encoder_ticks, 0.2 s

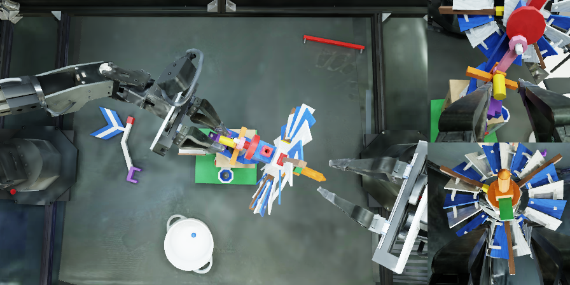R joints 26 -35 27 141 -69 57, -12 -160 325, 31 68 -67, -91 42 1, 32. L joints 27 2 31 -98 50 89, 50 -8 219, -42 -87 -25, -83 26 49, 28. Camera 2 -4 694, 9 2 -100, 1 -100 -2
2349,1648,2354,3656,1263,2701,32,2353,2071,2396,929,2617,3065,28

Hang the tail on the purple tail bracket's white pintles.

2349,1648,2354,3656,1263,2701,32,2370,2062,2406,935,2622,3062,28
